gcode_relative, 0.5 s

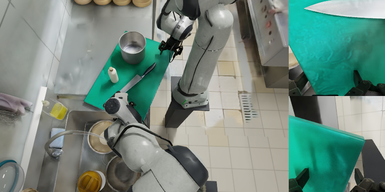R 106 -583 30, 24 17 -96, -97 11 -23, 88. L 347 -173 24, -8 -19 -98, -69 -70 20, 88. Camera 232 110 1079, 1 -35 -94, -100 -4 0

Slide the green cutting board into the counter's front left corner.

T1 G91 G1 X2.9 Y0.1 Z-3.4 A0.5 B1.1 C0.9 S87.8
T2 G91 G1 X-3.8 Y2.7 Z7.3 A0.0 B0.5 C-0.9 S87.8
